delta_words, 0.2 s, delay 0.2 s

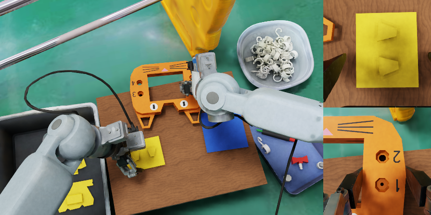R 96 1003 455, -9 87 48, 99 1 17, 55. L -59 1020 249, 44 89 10, 22 0 -97, 101. Camera 1193, 0 94 35, 100 0 0

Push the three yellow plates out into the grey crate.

R right 0 close 15 L right 4 down 12 tipaway 0 open 1
